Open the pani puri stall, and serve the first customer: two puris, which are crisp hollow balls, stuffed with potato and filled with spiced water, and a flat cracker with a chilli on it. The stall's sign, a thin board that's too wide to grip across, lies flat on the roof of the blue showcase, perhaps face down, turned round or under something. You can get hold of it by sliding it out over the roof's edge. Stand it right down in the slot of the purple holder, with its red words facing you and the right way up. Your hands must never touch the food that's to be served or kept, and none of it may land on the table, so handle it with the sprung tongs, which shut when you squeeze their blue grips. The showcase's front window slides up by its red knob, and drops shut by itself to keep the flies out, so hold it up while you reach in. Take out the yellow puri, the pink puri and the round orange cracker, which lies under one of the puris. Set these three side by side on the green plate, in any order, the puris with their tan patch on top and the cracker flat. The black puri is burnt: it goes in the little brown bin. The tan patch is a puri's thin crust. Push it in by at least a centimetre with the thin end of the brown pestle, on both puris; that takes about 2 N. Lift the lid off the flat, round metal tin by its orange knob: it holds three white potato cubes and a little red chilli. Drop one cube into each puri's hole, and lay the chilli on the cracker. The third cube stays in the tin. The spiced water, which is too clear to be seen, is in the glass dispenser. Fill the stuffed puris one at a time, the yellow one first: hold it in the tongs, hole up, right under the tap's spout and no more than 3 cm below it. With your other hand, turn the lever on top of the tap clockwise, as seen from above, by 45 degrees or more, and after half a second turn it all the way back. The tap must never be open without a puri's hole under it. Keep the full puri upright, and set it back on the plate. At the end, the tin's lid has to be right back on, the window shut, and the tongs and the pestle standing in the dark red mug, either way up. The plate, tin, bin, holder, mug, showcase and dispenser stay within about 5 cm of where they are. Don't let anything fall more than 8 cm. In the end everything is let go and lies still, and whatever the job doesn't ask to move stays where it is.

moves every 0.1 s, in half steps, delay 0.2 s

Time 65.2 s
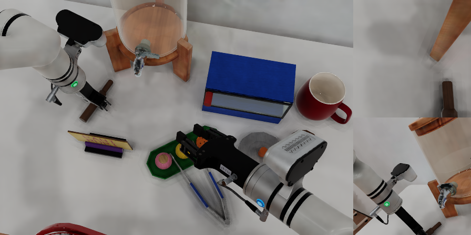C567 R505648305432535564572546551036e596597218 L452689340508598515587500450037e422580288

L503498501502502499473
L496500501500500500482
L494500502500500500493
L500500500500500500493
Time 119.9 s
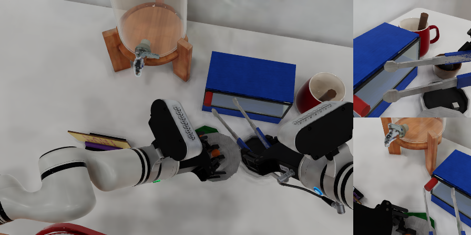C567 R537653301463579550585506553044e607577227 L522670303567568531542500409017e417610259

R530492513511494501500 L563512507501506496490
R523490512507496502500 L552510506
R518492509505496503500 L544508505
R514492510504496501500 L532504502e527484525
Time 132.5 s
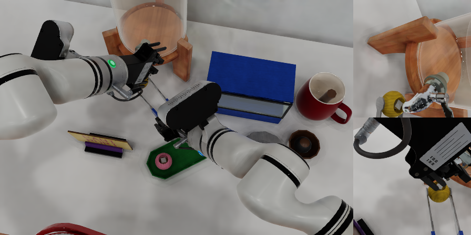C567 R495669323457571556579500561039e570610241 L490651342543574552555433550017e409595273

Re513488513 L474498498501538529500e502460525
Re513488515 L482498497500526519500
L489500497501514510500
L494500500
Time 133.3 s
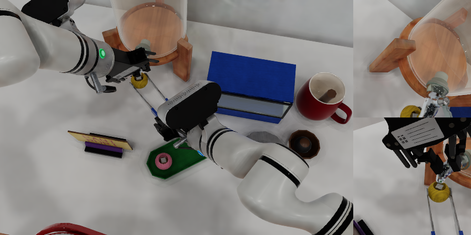C567 R495669323457571556579500561039e571609243 L483650339537585538585453522017e406582282

L529492505500470479500
L527490506498454467500
L524496509499446458500
Re508492510 L527498512502446453500
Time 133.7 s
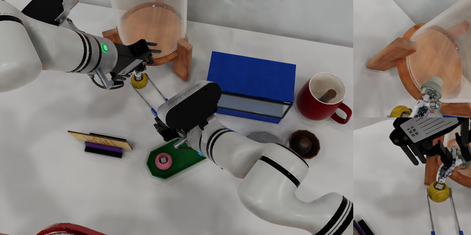C567 R495669323457571556579500561039e571609243 L485647341539581544573444538017e407585280

Re509490510 L523500512503456459500e528594430
L520500510503464465500e535582432
L516502512501470470500
L515502514503478476500
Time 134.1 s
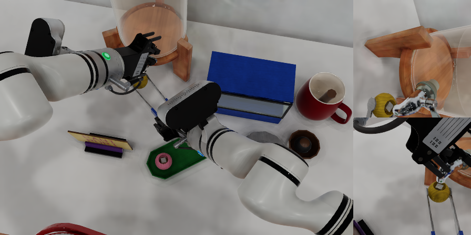C567 R495669323457571556579500561039e572608244 L489646345542568560536427558017e410600270

L508502510502490487500
hold
L490496489500498500506
L481490475500498500506
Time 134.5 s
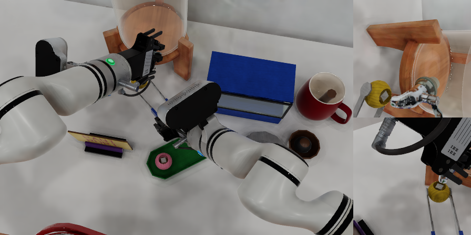C567 R495669323457571556579500561039e572608244 L492646347543561566519422560017e414607262

L477490469500500500505
L476490472
L486496483
L494500494
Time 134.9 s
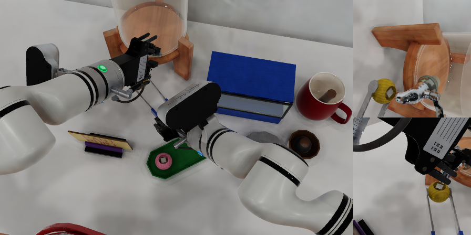C567 R495669323457571555579500561039e572608244 L489644342544561566518422560022e411608260

L497502499
hold
hold
hold
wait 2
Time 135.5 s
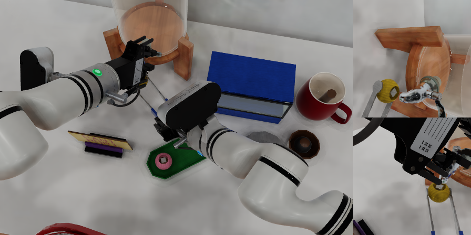C567 R495669323457571556579500561039e572608244 L488644341543561566518422560023e410608259

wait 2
R515502480
R528502464
R540514449
R545522443500504500500
R532518456e510518434
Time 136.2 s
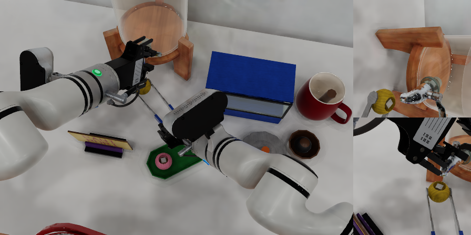C567 R498669318456571556579500562039e575608239 L488644341543561566518422560023e410608258

R530518457498506501500e504518427
R532520450499508503500
R529522453
R533522452500504500500
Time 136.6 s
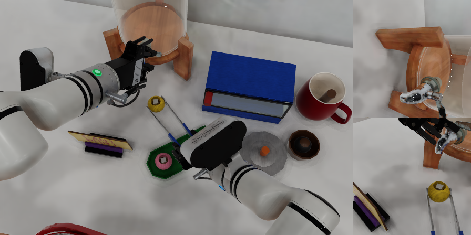C567 R505673309458571557580500560039e578611226 L488644341543561566518422560023e410608258

R537522446501504502500e495502407
R534524449e488502411
R532522450497510505500
R531520448501508504500
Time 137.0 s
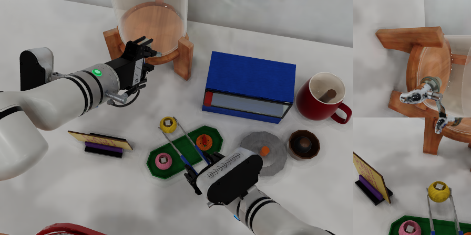C567 R511677299459570558581499559039e580611211 L488644341543561566518422560023e410608258

R529522455
R520528472e483498461
R512534484e474504473
R505534490497506503500
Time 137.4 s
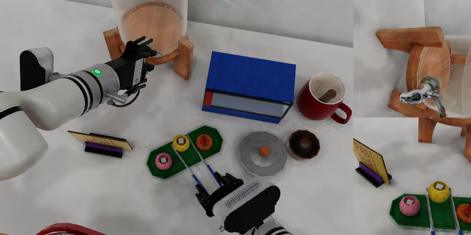C567 R516681290460569560583499556039e579609199 L488644341543561566518422560023e410608258

R501528497
R499514503
R498506501
R497502499498500501514
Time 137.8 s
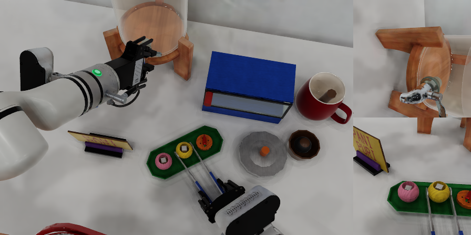C567 R518687289461570560583500555039e576610196 L488644341543561566518422560023e410608258

hold
hold
R500502500500500500492
R500502500500500500491
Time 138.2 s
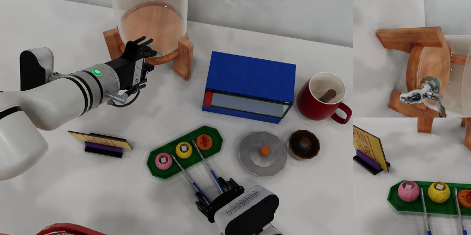C567 R517687289461570560583500555052e575610196 L488644341543561566518422560023e410608258

R499502498500500500494
hold
hold
hold
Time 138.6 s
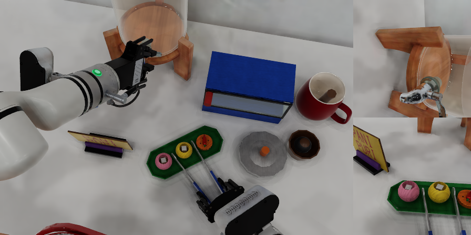C567 R517687289460570560583500555045e575610196 L488644341543561566518422560023e410608258

R500480500
R502460499
R496450501e478500471
R492458494500502500500e461504464
R470476487497506503500
R468490485
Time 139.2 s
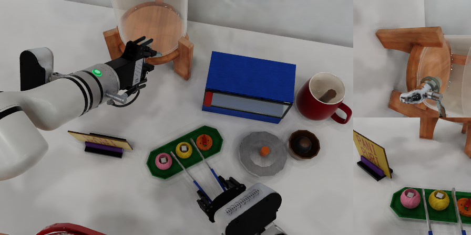C567 R517680288461570559583499556045e573610193 L488644341543561566518422560023e410608258

R468496487500504500500
R479496492e448502475
R481496494e453502479
R485496494
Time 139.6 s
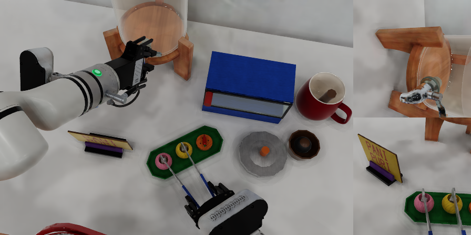C567 R511679285462571559584500554045e564611187 L488644341543561566518422560023e410608258

R486496496500504500500
R489496497
R489496497
R488496495
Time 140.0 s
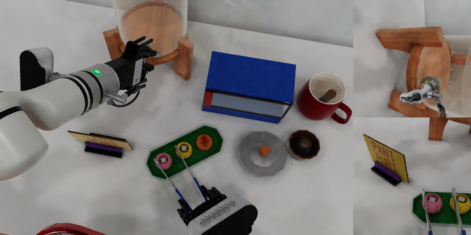C567 R508679283463571560585500553045e557611184 L488644341543561566518422560023e410608258

R493496498e469496489
R499496503e477498493
R501496504
R503496503
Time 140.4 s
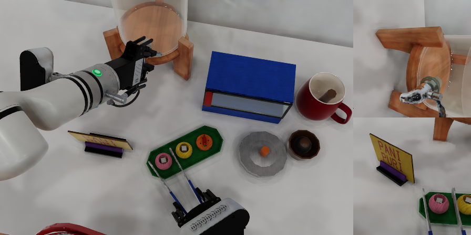C567 R505679282463571560585499553045e553610182 L488644341543561566518422560023e410608258

R503498503
R503498503
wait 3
R500512500
R500526500
R501534497
R501530497
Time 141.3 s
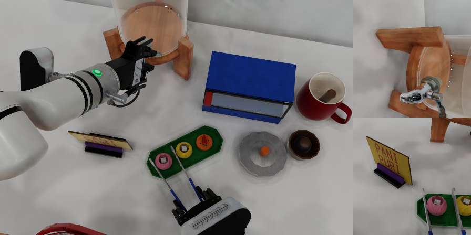C567 R506680282463570561585500552045e552611182 L488644341543561566518422560023e410608258

R499524498e490502503
R499522498e488502502
R498512501
R500506500
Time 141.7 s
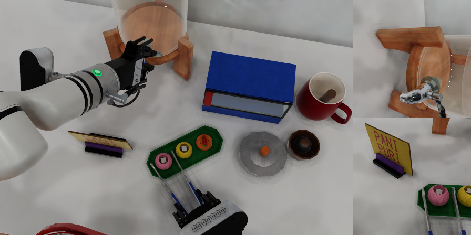C567 R506685282463571560585499553045e552611183 L488644341543561566518422560023e410608258

R501500502500500500488
R500502500500500500488
R499502498500500500492
R497500499500500500495
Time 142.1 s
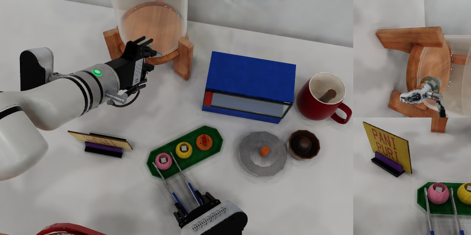C567 R506686282463571560585500552040e551611184 L488644341543561566518422560023e410608258

R497500499498500501495
R497500499500500500495
R501480502500500500505 L505506509500498500500
R500460500 L512512517
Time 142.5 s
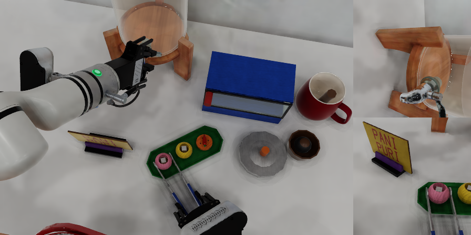C567 R506686282463571560585500552039e551611184 L488644341543561566518422560023e410608259

R497452518 L517512520500498500500
R493460530500498500500 L516510518
R488470554 L511510515
R483476571502496499500 L509508514
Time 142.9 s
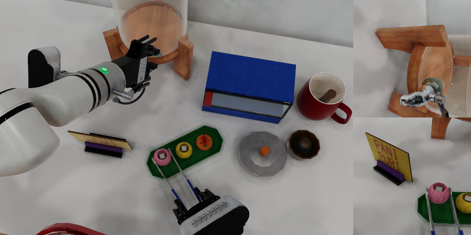C567 R505680284463571559585500553039e549612184 L490647344542562566518423561023e413609260

R484484554 L506504511
R482482554501494502500e521522565 L508504510
R484486562498494501500e538522584 L508506512e501490516
R486484553504492499500 L508504510e497488518
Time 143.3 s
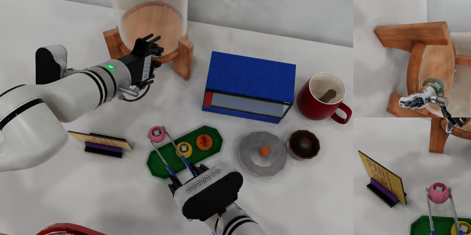C567 R503676295462571559584501554039e548616195 L491648346542562566517423561023e414608261

R483486550502492499500 L501500508
R486488559 L499498504
R481482552503496501500e525502570 L499498503
R483484544502494499500
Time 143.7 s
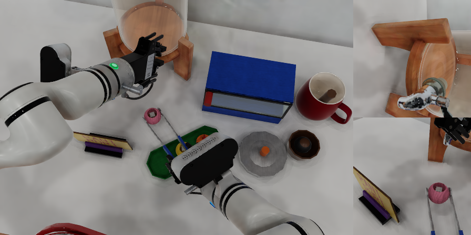C567 R501674306460571557582501557039e553619208 L492649347542562567517422561023e414607263

R492492540501494497500
R490488541
R487490532e528490554
R490494520e538488546
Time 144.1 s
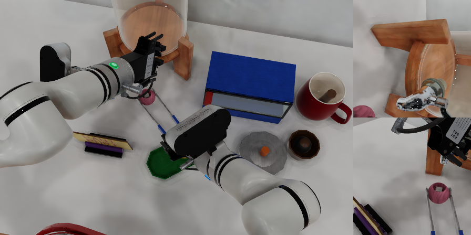C567 R498671315458571557581500559039e556619221 L492649347542561567517422561023e414607263

R500496519501494497500 Le494492508
R501496516 Le495492510
R499494517
R497496516e523486532
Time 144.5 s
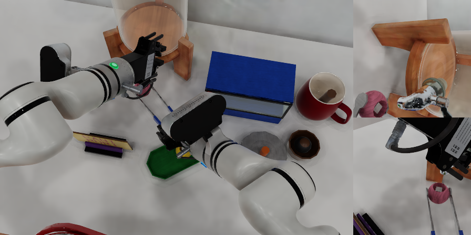C567 R496670320457571556580501560039e561617229 L492649347542562567517422561023e414607263

R497496516e529482539
R501496516
R502498512501498497500
R499500504e514490517
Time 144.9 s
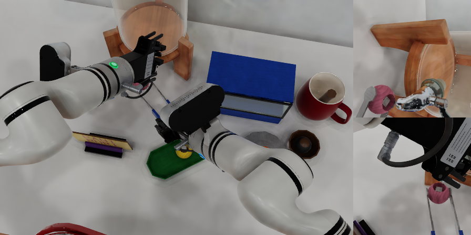C567 R496669323457571556580501560039e564615234 L492649347542561567517422561023e413606264

Re513492513
hold
hold
hold
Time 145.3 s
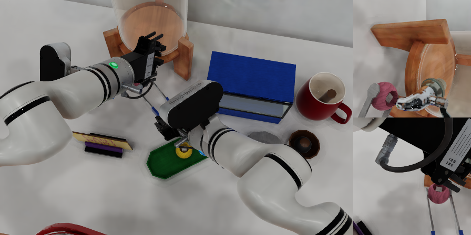C567 R495669324457571556579500561039e566614237 L492649347542561567517422561023e413606264

hold
L499506496500504506494
L499512492498510513494
L493510484495522523495
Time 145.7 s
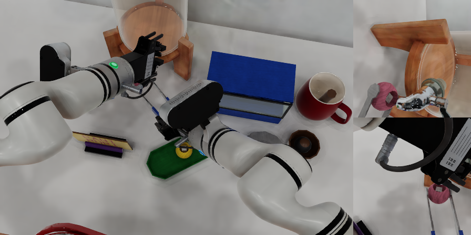C567 R495669324457571556579500561039e566613237 L492649347542562566518422560022e413605265

L486506477493532532500
L477504476497544541500
L471504476496554547500
L467502483497552543500
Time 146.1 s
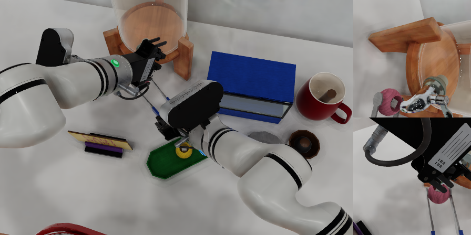C567 R496669324457571556579500561039e566613237 L491650344542570557544429555017e410597272

L467498490500548538500e497442535
L475498495500538527500e502466520
L484500495500526519500
L491500497499512509500
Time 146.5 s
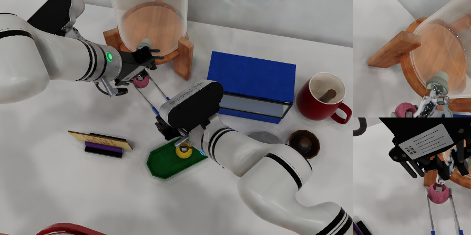C567 R496669324457571556579500561039e566613237 L486651340538583542579448531017e407584281

L496500499
L492492501
L486480502
L502482506501494496500
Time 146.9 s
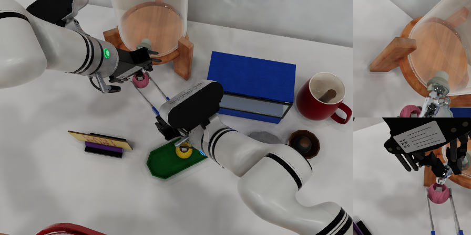C567 R496669324457571556579500561039e566613237 L484651340536585538585453525017e408581283

L521492506499486492500
L528494503500470479500
L527490506500454466500
L524496509499448458500
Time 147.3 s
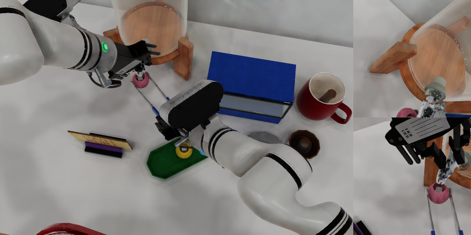C567 R496669324457571556579500561039e566613237 L485648341537583542579448533017e408582282

L526498510502446455500
L525502511503454459500e526594433
L522502510503464465500e533584434
L516504512501472470500
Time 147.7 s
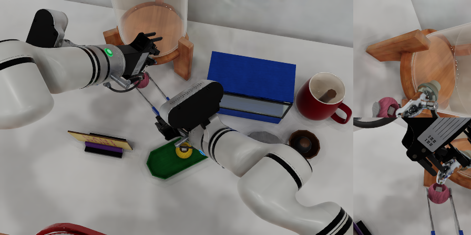C567 R496669324457571556579500561039e566613237 L489646345540571558544430556017e409594274

L514502512503480476500
L507502508502488487500
hold
L492496488500500500506
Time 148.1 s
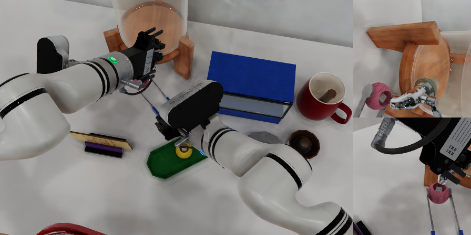C567 R496669324457571556579500561039e566613237 L492646348542562566519423560017e414606265

L485490473500500500506
L479490469500498500505
L477492469
L486496482
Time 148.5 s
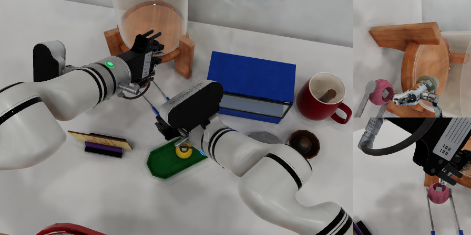C567 R496669324457571556579500561039e566613237 L491645344542561567518422560021e413607263

L492500494
hold
hold
hold
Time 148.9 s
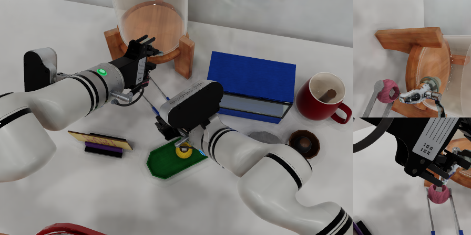C567 R496669324457571556579500561039e566614236 L489644342541561567517422560022e411608260

hold
R515500480 L483494487500500500537
R527502462 L468486473500500500537
R530512444500502500500 L460486469498500501525
R523518436500506500500e519508431 L463488470498500501507
R515516449 L472490480
